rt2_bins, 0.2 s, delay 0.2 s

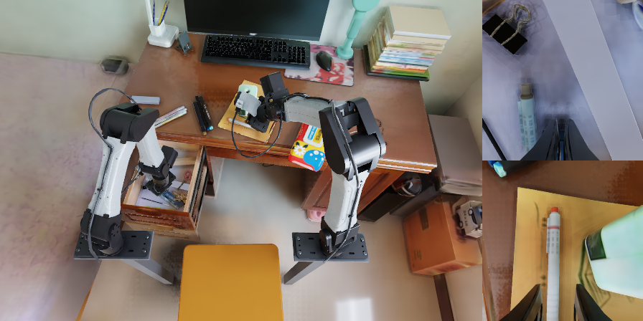R 413 -76 64, 40 48 -78, 90 -34 26, 24. L 284 270 -228, 15 21 -97, 80 -60 -1, 7. Camera -190 -44 824, 50 -1 -87, 1 -100 1

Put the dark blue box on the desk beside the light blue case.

0 127 128 127 128 129 128 192 128 127 128 127 127 127 168
